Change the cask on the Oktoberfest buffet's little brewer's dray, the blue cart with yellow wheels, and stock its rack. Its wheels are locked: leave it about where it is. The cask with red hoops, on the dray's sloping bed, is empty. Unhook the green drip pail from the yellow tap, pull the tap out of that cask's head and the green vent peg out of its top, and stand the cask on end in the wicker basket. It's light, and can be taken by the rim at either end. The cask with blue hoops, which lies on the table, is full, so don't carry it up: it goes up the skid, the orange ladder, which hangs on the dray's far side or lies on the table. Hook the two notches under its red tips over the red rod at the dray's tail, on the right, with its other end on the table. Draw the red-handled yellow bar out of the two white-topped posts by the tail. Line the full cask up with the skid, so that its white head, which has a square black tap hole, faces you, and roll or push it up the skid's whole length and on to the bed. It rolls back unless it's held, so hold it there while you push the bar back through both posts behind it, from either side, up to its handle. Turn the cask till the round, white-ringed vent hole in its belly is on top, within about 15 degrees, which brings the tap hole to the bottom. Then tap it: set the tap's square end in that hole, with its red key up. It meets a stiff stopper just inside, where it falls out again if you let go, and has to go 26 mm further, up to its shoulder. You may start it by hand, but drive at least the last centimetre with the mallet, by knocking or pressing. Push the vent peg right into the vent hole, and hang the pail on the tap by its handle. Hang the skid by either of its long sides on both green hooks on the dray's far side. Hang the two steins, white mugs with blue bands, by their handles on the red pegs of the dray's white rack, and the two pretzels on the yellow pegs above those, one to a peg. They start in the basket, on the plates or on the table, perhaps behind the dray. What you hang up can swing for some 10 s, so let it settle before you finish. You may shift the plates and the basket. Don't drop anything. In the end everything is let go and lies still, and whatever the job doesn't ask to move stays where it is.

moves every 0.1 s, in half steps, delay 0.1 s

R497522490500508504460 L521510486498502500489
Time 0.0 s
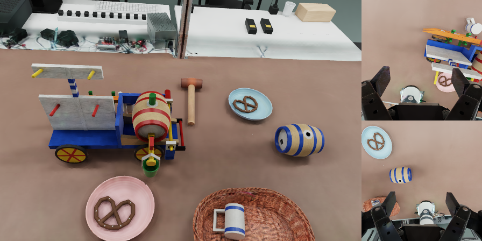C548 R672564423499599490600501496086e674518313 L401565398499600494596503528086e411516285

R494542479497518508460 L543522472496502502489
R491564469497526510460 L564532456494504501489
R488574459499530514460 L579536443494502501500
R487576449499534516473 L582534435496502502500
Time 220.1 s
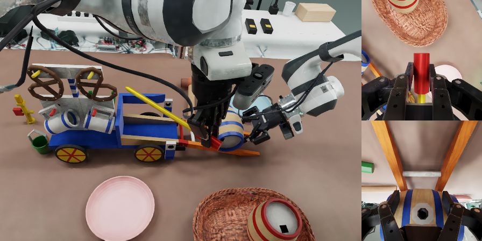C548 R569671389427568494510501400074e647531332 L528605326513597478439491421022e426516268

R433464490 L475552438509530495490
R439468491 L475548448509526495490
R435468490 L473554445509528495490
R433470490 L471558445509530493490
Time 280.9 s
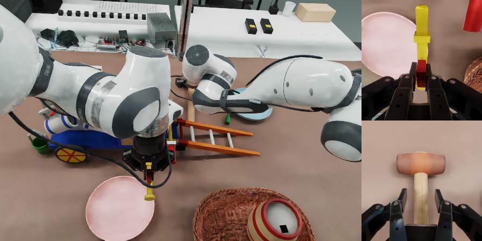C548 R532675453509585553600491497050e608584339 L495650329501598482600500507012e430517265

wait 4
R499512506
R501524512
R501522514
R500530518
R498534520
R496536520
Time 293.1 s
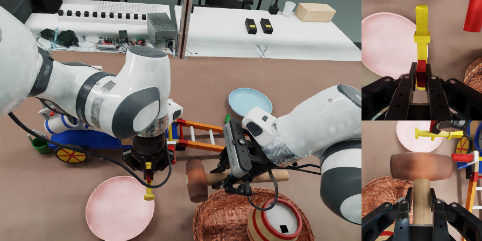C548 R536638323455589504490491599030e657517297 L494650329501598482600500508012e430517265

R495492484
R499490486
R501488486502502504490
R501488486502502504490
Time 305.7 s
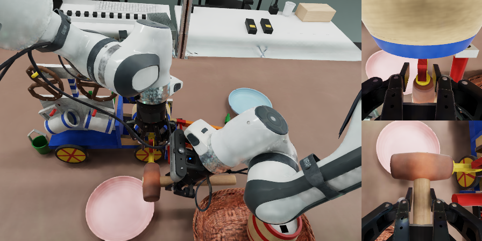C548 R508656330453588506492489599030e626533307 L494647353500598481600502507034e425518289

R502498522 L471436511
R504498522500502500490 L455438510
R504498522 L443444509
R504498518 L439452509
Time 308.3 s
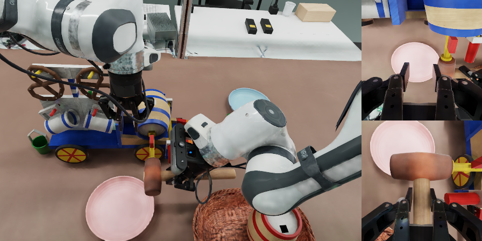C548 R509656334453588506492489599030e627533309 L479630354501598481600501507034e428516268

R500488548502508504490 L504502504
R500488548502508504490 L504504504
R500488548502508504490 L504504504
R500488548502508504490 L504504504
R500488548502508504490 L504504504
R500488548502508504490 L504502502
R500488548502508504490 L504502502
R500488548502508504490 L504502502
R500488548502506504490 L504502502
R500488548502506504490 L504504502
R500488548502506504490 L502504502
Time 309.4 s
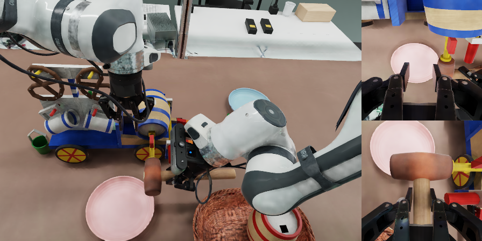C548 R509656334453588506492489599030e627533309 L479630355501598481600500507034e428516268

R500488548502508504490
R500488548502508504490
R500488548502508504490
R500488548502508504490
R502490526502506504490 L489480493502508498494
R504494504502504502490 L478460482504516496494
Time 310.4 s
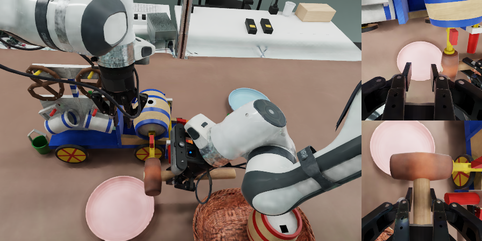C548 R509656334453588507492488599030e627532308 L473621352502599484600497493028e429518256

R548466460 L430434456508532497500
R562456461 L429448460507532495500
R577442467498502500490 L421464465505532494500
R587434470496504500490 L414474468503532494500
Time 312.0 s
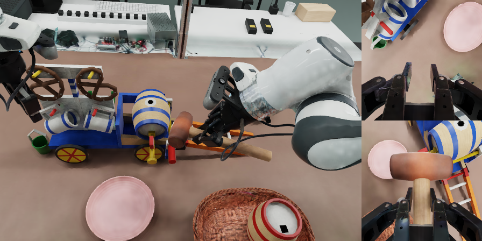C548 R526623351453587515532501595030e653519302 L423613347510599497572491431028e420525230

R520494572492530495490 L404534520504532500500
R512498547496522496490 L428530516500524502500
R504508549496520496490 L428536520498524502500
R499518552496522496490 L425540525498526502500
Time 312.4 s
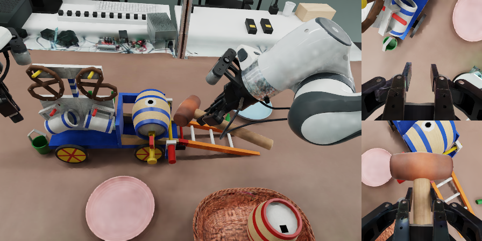C548 R529621363456588519545504589030e653519304 L412616349512599501561493421028e418524232

R498524566494524495490 L415548531498528502500
R498524550496518496490 L430542524496522502500
R497526556496518496490 L431548526496522502500e462468571
R495526558496520496490 L433552530498526502500
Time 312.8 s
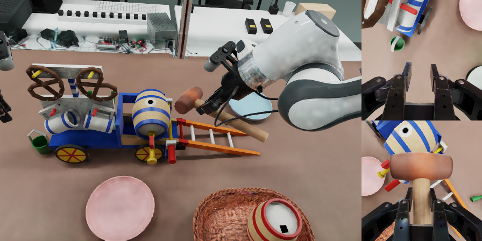C548 R530623374458588521555506584030e650521307 L404621352514599503550495414028e415522237

R496528568496524496490 L431556536498530500500
R496522550498518496490 L447548529496524502500
R495526554498518496490 L453556534496524502500
R497528556496520496490 L456562542496526502500
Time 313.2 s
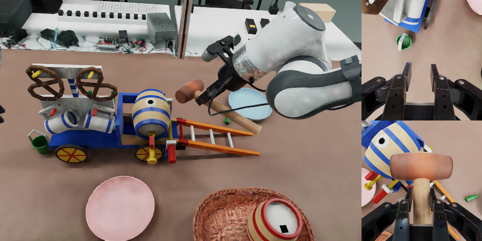C548 R530626386460588525563507577030e645523311 L396627355517598504539497408028e411519244

R498528566497524494490 L453570550498530500500
R498524550499518494490 L462560541494524501500
R497526554499518494490 L470568546494524499500
R497528558498520496490 L477576552496526498500
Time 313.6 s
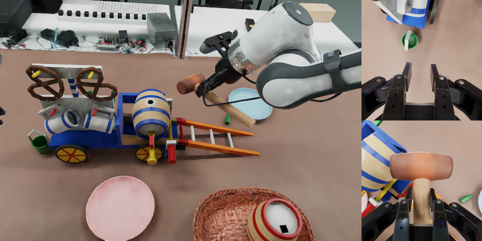C548 R531628397464589527571508570030e641526315 L391634360518598505527500404028e408517253

R498532568499524494490 L479586558498528496500
R497528552499518494490 L482574547496522498500
R495530556499518494490 L485578539494516499500
R495532560501520494490 L489580535494514499500
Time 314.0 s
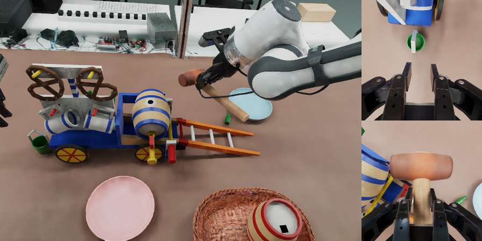C548 R533631408468590530578508562030e637529319 L390643365521598505515502401028e405515265

R498532570501524494490 L491586533496514500500
R495528552501520494490 L492572525494510501500
R495532554501520494490 L492566519494506503500
R495534558501522494490 L495560516492504503500
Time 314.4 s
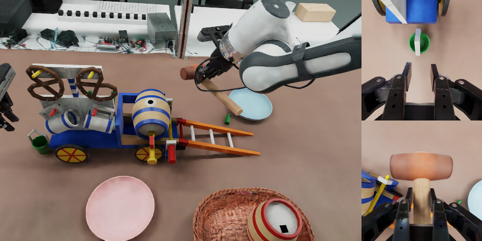C548 R534634420473590534586507551030e632535323 L390653368522597505510503401028e405515276

R498536570501526492490 L497558514494502501500
R495532554503520494490 L495548510494502501500
R493536558503520492490 L493538507494502503500
R493540562503522492490 L493528507494502503500
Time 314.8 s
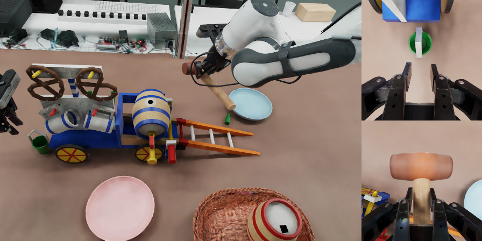C548 R535637430477590537590506542030e628540327 L390657369523597505510503401028e405516280

R496544572505526492490 L495520508494502503500
R493536556505522492490 L495518508494502501500
R493546558507524491490 L495518508494502501500
R491552559507526491490 L495520506494502501500
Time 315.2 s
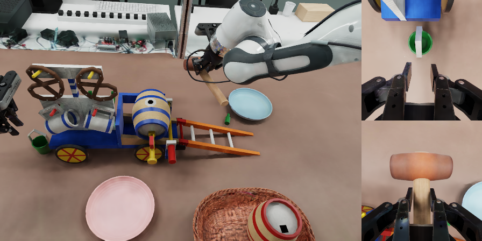C548 R536643441484590540595503530030e622548332 L390657369522597505509503400028e405516281

R492558568509530489490 L495520506494500501500
R490548549507522491490 L495520506494500501500
R486560543509522489490 L495520506494502501500
R485572537511524489490 L495520506494502503500
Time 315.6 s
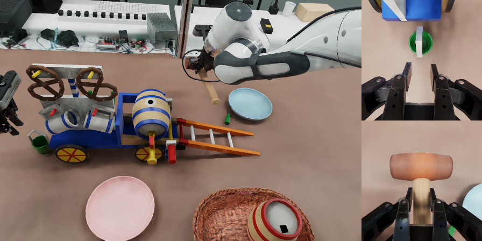C548 R537650450492590543598500518030e617559335 L390657369523597505510503401028e405516281

R486584539513528487490 L495520506494502503500
R485566529513522489490 L495520506494502503500
R482574522513520487490 L493520505494502503500
R482580517515520487490 L493520505492500503500
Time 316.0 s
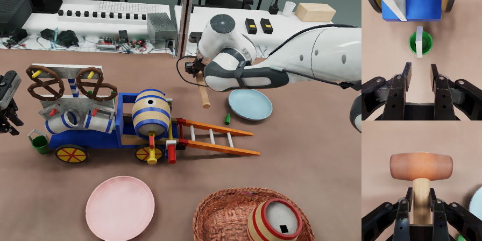C548 R536661455500588547600496507030e612571338 L390657369522597505509503400028e405516282

R485586513515522485490 L493518505494500503500
R485566509513516487490 L494516503494500501500
R487562507513510491490 L494514503494500501500
R491554505511506493490 L494514503
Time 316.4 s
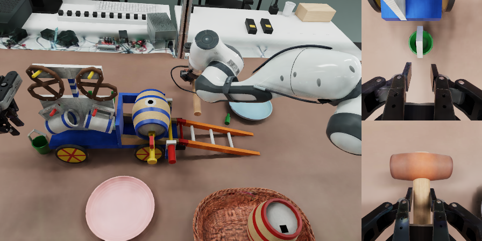C548 R534670456506587549600493500030e610581339 L390658369522597505509503400028e405516283

R498550504509506493490 L496514504
R500538504509506493490 L496514502
R502534502507506495490 L496514502
R504530502507504495490 L496512502
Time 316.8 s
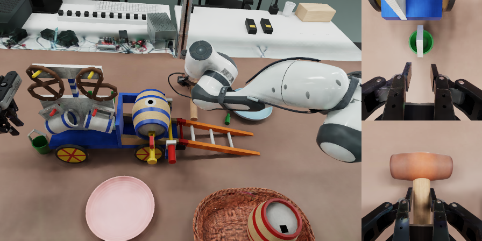C548 R533677456508586551600492498030e609588340 L390658369522597505509503400028e405516283

R506528503505504494490 L498512502
R506526503505504494490 L498512502
R506524503504504496490 L498512502
R504524500504504496490 L498512502
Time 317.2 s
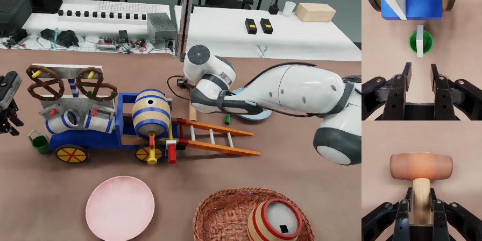C548 R533680456508586551600491498030e609591341 L390658369522597505509503400028e405516283

R504526500504504496490 L496512502
R504526500504502496490 L496512502
R504520498504502496490 L496510502
R504516498504502496490 L498506500
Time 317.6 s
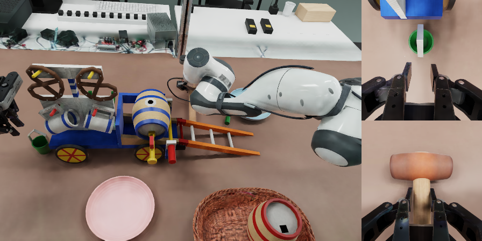C548 R533682456509586551600491498030e609593341 L389659370522598503509501400028e405516284

R502510500504502496490
R502506500504504498490
R502508500504504496490
R504508498504504496490
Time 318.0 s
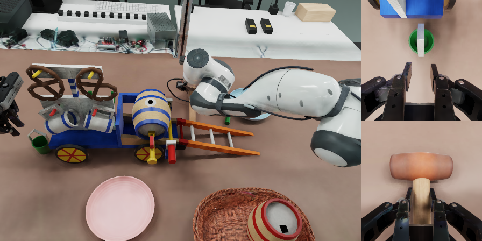C548 R533682457508586551600491498030e609594341 L389659370522598503509501400028e405516285

R504510498504504496490
R506510499504504496490
R506510499504502496490
R506508499504502496490
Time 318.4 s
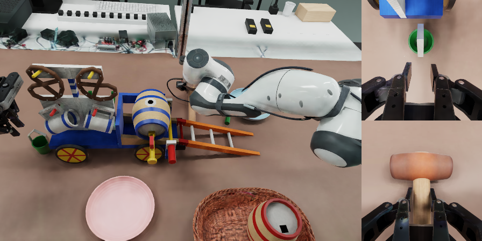C548 R533682457508586551600491498030e609594341 L389660370522598503509501400028e405517285

R506508499504502496490
R506508499504502496490
R506508499504502496490
R506508499504502496490
R504510496
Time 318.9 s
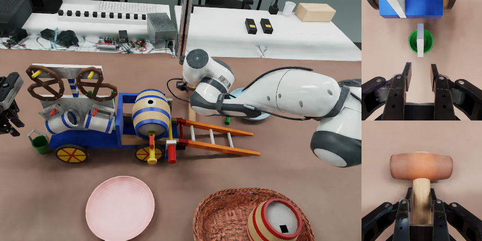C548 R533682457509585552600491497030e609594341 L389660370522598502509500400028e405517286

R503508494
R501506494
R499504494
R499504494
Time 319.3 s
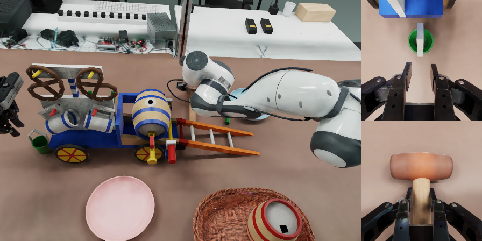C548 R534683457510584553599490497030e609595341 L389660370522598502509500400028e405517286

R499504494500502500520 L504512500500498502500
R499504494500502500520 L508524499500496502500
R499504494500502500520 L512536499
R499506494500500500514 L512546501500496502500
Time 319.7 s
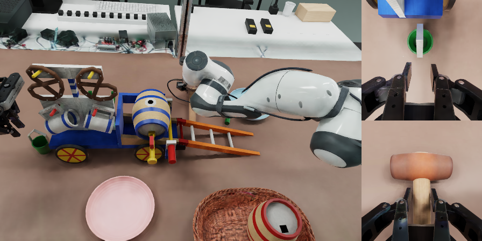C548 R534682457510584553599490497049e609595341 L390661369521598501510499400028e405517287

R498488480 L514552503
R497468468 L514554503
R494446451 L512540503
R497428440 L508526505
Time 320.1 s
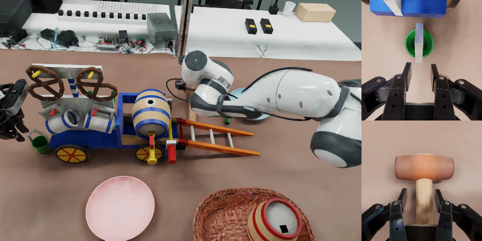C548 R531679456509583554600491497050e608592340 L391667369520598499512497401028e406518292

R517424423494506495500 L506512505
R534426413492508495500 L503504506506500499500
R545450422492510495500 L503502508508500499500
R564468415490512495500 L503502508508500499500
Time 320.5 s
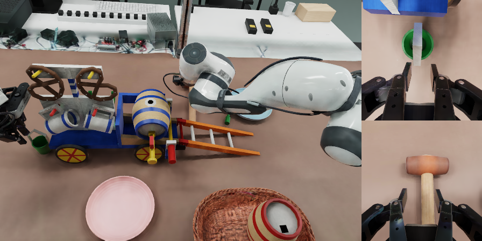C548 R530667448510583554599491495050e606579333 L391669369520598499512497401028e407519294

R578480411490514495500 L503502506506500497500
R587486405490516495500 L505502507506502497500
R589490400492516497500 L506502505506502497500
R590492396494514499500 L506502505506502499500
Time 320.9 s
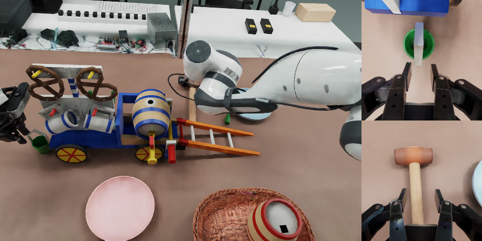C548 R537665440515584552599489489050e606568326 L391669369520598499512497401028e407519294

R590494396494514501500 L506502505506502499500
R594500396496512504500 L506502505506502499500
R598502396495512506500 L506502505506502499500
R599504400497510508500 L506502505506502499500
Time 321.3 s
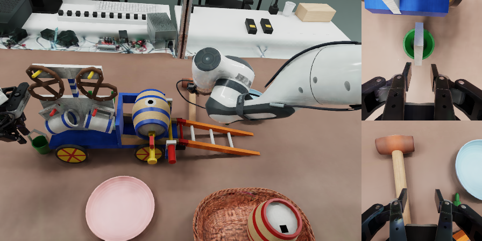C548 R547664429518584552598490482050e608557318 L391669369520598499512497401028e407519294

R599504400497508510500 L506502505506502499500
R599504400499508512500 L504504504506502499500
R595504402499506512500 L502504500
R578502419497504510500 L498504496
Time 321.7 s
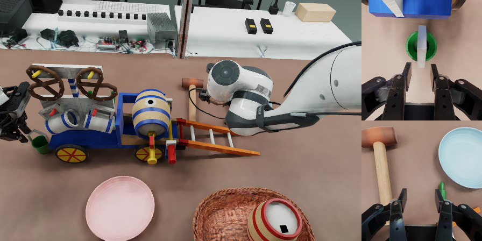C548 R558665420517583554597495478050e611549310 L392669370520598502511499401028e407519294

R564514433495504510500 L499504494
R553522448495502510500 L498504496
R548528460497502510500 L498504496
R543526468499502508500 L498504496
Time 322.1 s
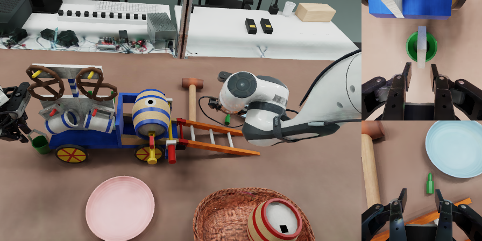C548 R564668414514583553597498477050e613545306 L392669370520598502511499401028e407519294

R534522475 L496504496
R526520482 L496504496
R519518488 L496502496
R515520493 L496502496
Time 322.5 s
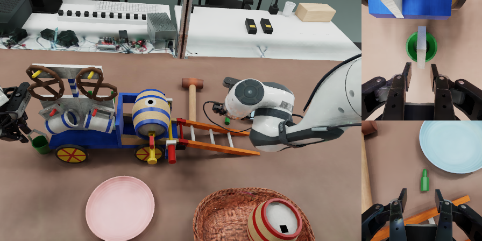C548 R567671412513584553597500476050e613545305 L392669370520598502511500401028e407519294

R514522497 L496502496
R514526499 L496502496
R512522499 L496502496
R512518499 L498502496
